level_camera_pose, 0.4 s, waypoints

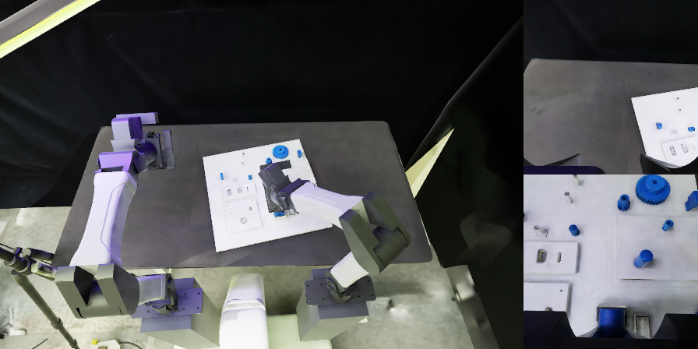R 37 888 470, -12 83 54, 98 0 22, 29. L -308 693 515, -4 66 75, 100 0 6, 73. Camera 926, -1 83 56, 100 2 0
R509722367488583554598500522029 L423673379496566575600500506073

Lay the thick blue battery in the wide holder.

R510722367486577562598500522000
